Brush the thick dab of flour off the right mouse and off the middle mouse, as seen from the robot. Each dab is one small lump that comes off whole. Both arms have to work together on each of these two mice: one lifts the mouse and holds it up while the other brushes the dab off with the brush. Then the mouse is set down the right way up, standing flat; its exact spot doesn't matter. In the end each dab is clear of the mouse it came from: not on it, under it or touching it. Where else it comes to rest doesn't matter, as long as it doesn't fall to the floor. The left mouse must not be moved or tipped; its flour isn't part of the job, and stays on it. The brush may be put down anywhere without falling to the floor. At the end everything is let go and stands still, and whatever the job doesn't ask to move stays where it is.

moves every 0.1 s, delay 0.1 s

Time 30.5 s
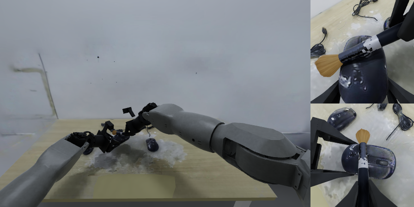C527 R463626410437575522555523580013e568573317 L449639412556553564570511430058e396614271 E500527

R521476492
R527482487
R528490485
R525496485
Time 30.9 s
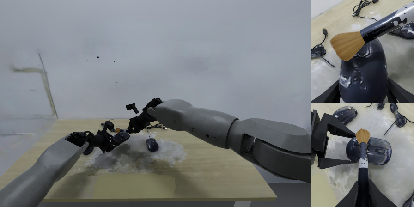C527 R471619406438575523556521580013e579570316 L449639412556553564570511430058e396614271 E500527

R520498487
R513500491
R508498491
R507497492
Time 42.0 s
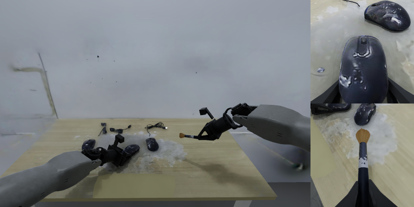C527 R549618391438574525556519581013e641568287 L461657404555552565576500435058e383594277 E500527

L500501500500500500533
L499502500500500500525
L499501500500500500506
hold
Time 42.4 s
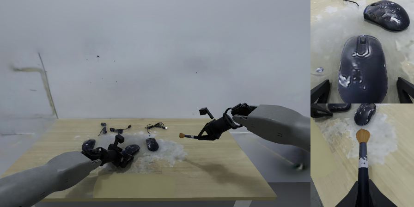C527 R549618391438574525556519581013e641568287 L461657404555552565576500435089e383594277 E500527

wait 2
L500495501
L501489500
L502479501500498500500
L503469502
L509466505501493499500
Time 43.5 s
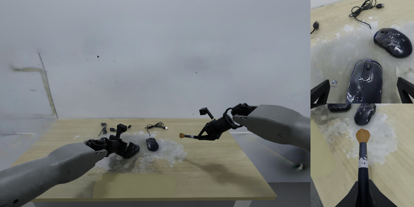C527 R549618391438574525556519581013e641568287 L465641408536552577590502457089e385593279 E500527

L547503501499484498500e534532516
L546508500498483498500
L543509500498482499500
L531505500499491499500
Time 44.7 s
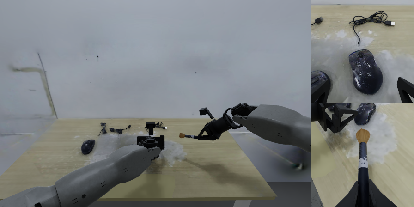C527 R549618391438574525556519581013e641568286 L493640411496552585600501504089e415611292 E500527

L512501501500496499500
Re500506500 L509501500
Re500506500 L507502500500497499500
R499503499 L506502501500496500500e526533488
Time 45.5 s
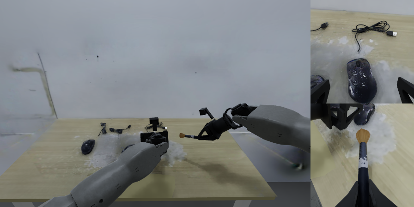C527 R549619391438574526556518581013e641568286 L497638413490551586599499513089e428622289 E500527

L505509495
hold
L497495502
L498497501
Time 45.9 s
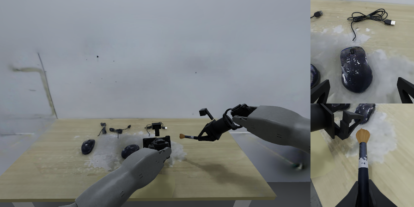C527 R549619391438575526556518581013e641569286 L499642411491553584599498512089e431626287 E500527

L499498501
hold
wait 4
L499501502500497500500
L498504503500494500500
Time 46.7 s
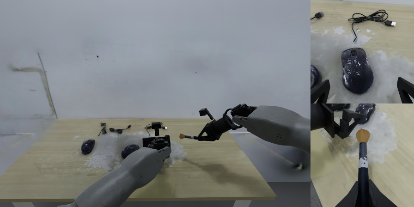C527 R549619391438575526556518581013e641569286 L496640413489552585599499514089e435628285 E500527

L501513503499489500500e566536476
L513530498497488499500
L513536499497488498500e579526477
L507533503498488499500e566515483
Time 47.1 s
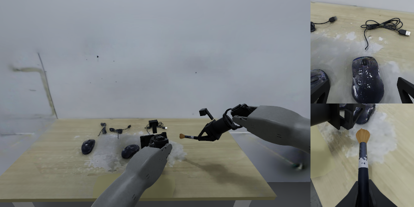C527 R549619391438575526556518581013e641569286 L494643416477551583596500527089e451636281 E500527

L505528502497491499500e549509488
L509524499498497499500e533505490
L509517498
L503514498
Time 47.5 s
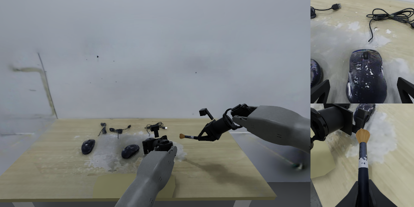C527 R549619391438575526556518581013e641569286 L495651417471552580594500533089e465639277 E500527

L500510500
L500509501e515502494
L500505501e518502493
L504508497
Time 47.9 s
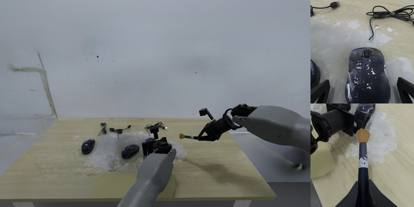C527 R549619391438575526556518581013e641569286 L491653419469551580593500536089e467640276 E500527

L512510497
L505508499
L501505499e508500497
Le508500497
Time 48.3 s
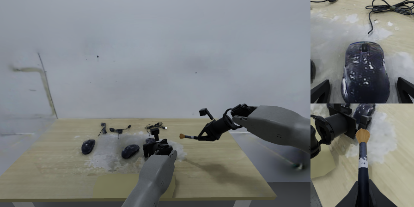C527 R549619391438575526556518581013e641569286 L493655418471552580594500534089e470640275 E500527

L503501498
L507502497
L505502498
L502501499
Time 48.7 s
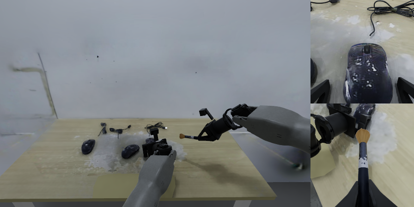C527 R549619391438575526556518581013e641569286 L494656418471552580594500534089e471640274 E500527

hold
hold
hold
hold
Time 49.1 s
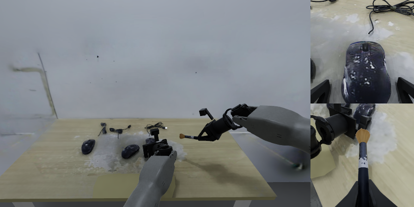C527 R549619391438574526556518581013e641569286 L494656418471552580594500534089e471640274 E500527

hold
L500499500500499500460
L500499500500499500460
L500498500500500500470
L499498500500500500481
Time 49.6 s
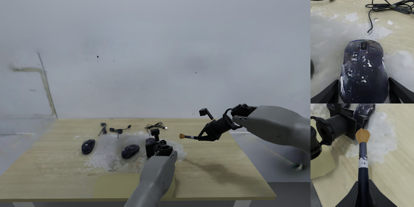C527 R549619391438574526556518581013e641569286 L495656418471552580594500534064e472640274 E500527

L498498500500500500482
L499499500500500500482
R498499500 L499495500
R497499500 L499491499
R494499500 L500484498
R490500500 L501477497e510499497
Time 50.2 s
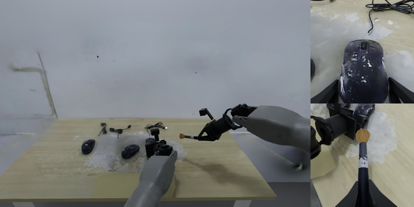C527 R549619391439575526556518581013e641569287 L494655417471553580594500534064e472641274 E500527

R485500499 L501473497501503500490e507501496
R483499498 L505473496501506501490
R482499498 L506480495501512502490
R482499498 L500485496501514503490
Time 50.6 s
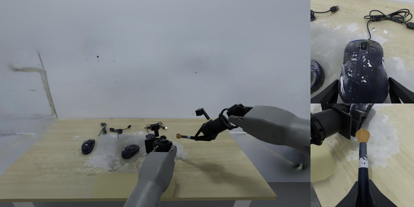C527 R544619391439575526556518581013e639570288 L498645416478552583597501525064e470642272 E500527

R482499498 L488492497501516505490
R482499498 L485495499501517506490
R482500498 L487495498502518506490
R482499498 L489493498502518506490
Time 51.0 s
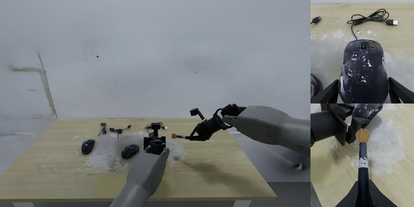C527 R538619391439575526556518581013e636570291 L496645414497551586600506500064e455643272 E500527

R482499498 L490493498502518506490
R483499498 L488491500502518506490
R482499498 L488488501502518506490
R482499498 L487487501503518506490
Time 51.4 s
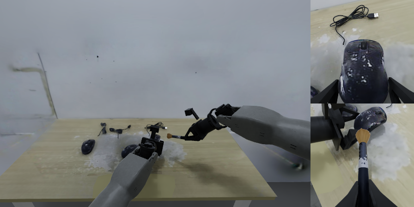C527 R532619391439575526556518581013e634571293 L496645412518551584595512472064e436639273 E500527

R482500497e492494507 L487486502504517506490e448472512
R482499498e492493507 L488486502503518506490e452469512
R482498500 L488486502503519505490
R481498502 L486484504504517505490
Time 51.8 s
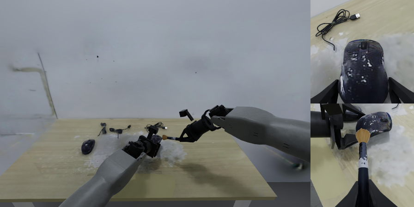C527 R526621390439575525556518581013e630571296 L495644410538551577583518447064e419630276 E500527

R479502505 L487487504503514505490
R481504508 L492489503502511504490
R485504507 L493491503502507502490
R488504506 L498492502502505501490
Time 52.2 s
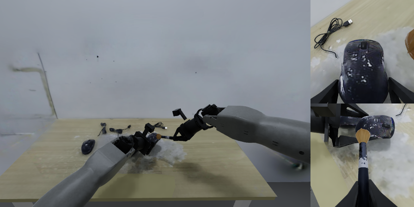C527 R519621392439575525556518581013e626571299 L491641411547551572573524435064e411623279 E500527

R490503506 L499494501501504501490
R492503506 L499494501
R492503504 L499493502501502500490
R493503504 L499494501
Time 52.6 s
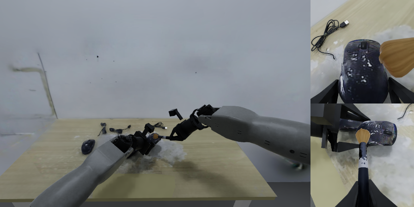C527 R516622394439575525556518581013e622572301 L492641411550551570569524432064e410622279 E500527

R493502505 L499494502
R493503505 L499495502
R495502503 L499496501
R497501501 L500497500
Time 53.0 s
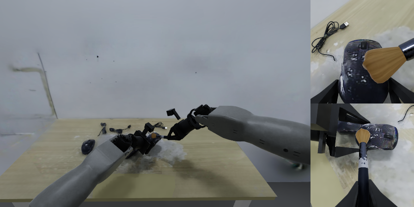C527 R513623396438575526556518581013e620573302 L492640411551551570569524432064e409621280 E500527

L499498500
hold
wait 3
R497502504
R495505507
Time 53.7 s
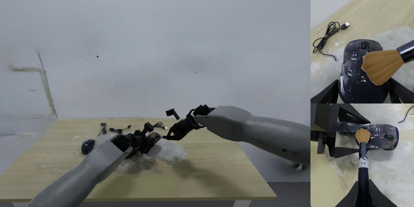C527 R513623397438574526556518581013e619573303 L492640411550551570569525432064e409621280 E500527

R492508510
R490511510500499499490
R491509511
R491504510
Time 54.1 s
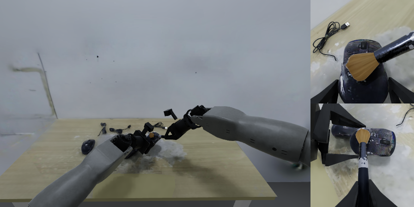C527 R510626401438574526556518581013e614574305 L491641411550551570569525432064e409621280 E500527

R492503511 L501498500
R494503512 L501498500
R495505511 L501498500
R495506510 L501497500
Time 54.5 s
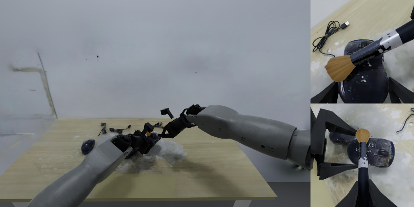C527 R507627406438574526555518581013e609574308 L492641411550551570569525432064e409621280 E500527

R496507509 L501498500
R496507508
R501498503
R505489498
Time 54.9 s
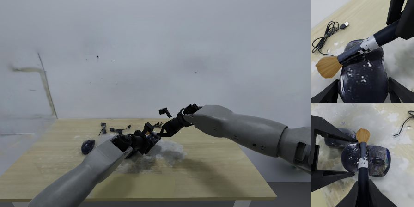C527 R505628409438574526556518581013e606574309 L492641411551551569569525432064e409621280 E500527

R513481491e518496493
R521477487e526494490
R528485483
R530494483
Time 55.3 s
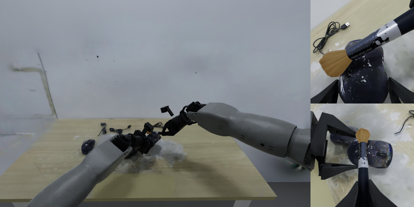C527 R510622404438574526555517582013e612573306 L492640411551551570569525432064e409621280 E500527

R526498483
R521500485
R513500489
R509499491
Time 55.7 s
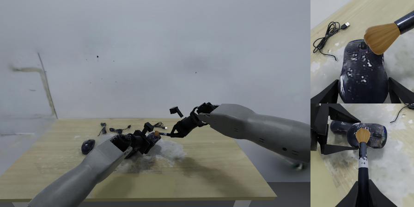C527 R519622399439575526556517581013e621573302 L492640411551551570569525432064e409621280 E500527

R508499492
R507499491
R510499494
R509500494
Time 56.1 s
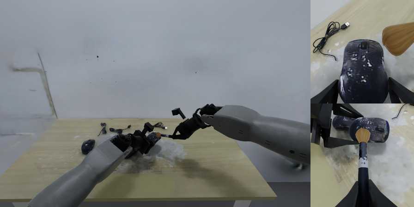C527 R521622396439575526555517581013e624573300 L492640411551551570569525432064e409621280 E500527

R508499494
R507499493e508493495
R506499494e507493496
R504499497
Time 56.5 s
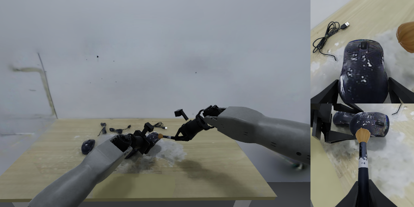C527 R524625394439575525556518581013e626572298 L492640411551551570569525432064e409621280 E500527

R501496500
R500495500
R500495500
R500496500
R500497500
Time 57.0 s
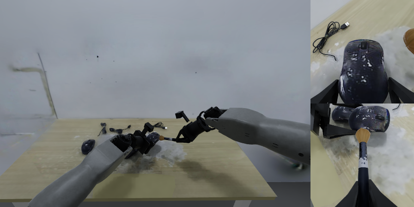C527 R524624393439575525556518581013e627572298 L492640411551551570569525432064e409621280 E500527

R500497500
R500498500
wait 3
R504506499502501501490 L503503498498500499490
R507512498504501502490 L507507495496499497490
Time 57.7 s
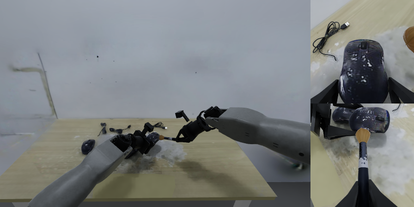C527 R524623394439574527556517581013e628573297 L492640411551551570569525432064e410622279 E500527

R513524496507501503490 L512514490494497493490
R518535495509501504490 L518519487492496490490
R518536493507501503490 L520524484491497492490
R519538492506502503490e513528479 L519524485492498494490
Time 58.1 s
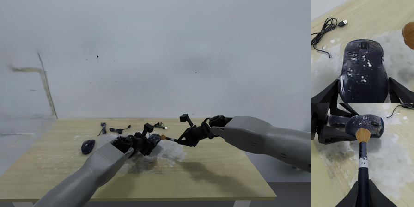C527 R529632393435567536556510582013e633578292 L496646408552552568574511434064e412625277 E500527

R517535493508501504490e512530478 L515519489494498494490
R516534494509501505490e511529478 L511517492495498494490
R517541490506501503490 L508516495496499496490
R516538491504501502490 L506514496498500498490
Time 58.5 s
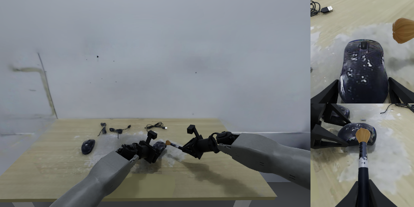C527 R534643392432558545557503582013e637587285 L501652404554553565576502435064e416630275 E500527

R511527495504501502490 L502511498
R509519498504501501490 L501510498499500499490
R506514500503501501490 L502507498
R504513500 L503505498
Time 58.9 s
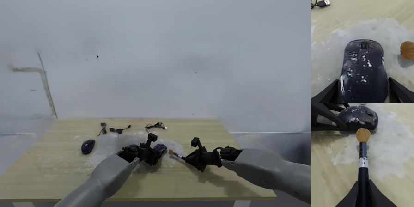C527 R537652390430553548557501582013e638592281 L500656405554553565577501436064e417631274 E500527

R504513500 L503503499
R502511499 L502504499
R501510499501500500490 L503503498
R500507499e498507497 L502502498
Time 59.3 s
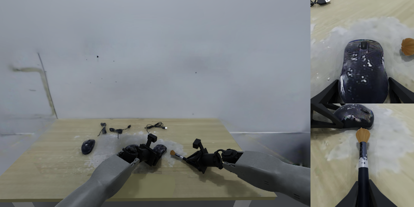C527 R539655390430552549558500582013e638593281 L501656405554553565577501436064e418631274 E500527

R500508499 L502502498
R499511498 L502501498
R499509499 L502500499
R500506499 L502501499
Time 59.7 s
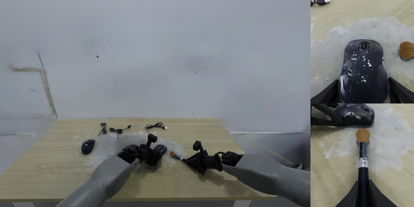C527 R539656391430552550558499582013e638595280 L501656405555553565576501436064e418631274 E500527

R500503499 L502500499
R500503499 L502500499
R501503499
R500503499
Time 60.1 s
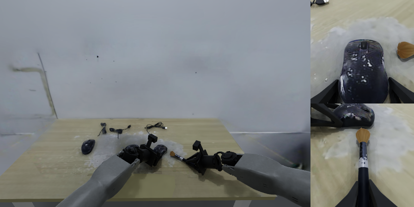C527 R538657391430552550558499582013e638595280 L501657404555552565576500435064e418631274 E500527

R500503500
R500502500
R501502499
R501502498
R501501499
R501501499499500500528 L500499499500500500527
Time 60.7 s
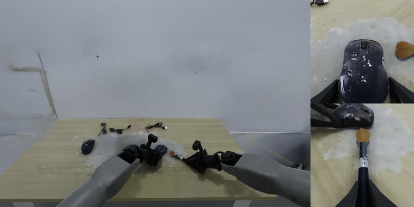C527 R538657391430552550558499582013e637595280 L501657404555552565576500435064e418631274 E500527

R500501499499500500528 L500499499500500500527
R500501499500500500523 L500499500500500500521
R498501496499499500505 L499499500
R498501497 L499498501
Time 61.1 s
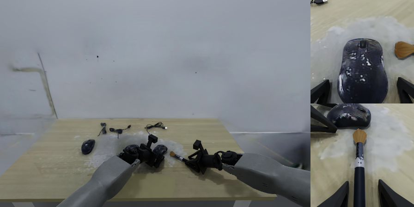C527 R539657392431552551559499581039e637595280 L501657404555552565576500435089e418632274 E500527

R498501497 L499498501
R499501497 L499498500
R500496497 L498493499
R501490496 L497488498
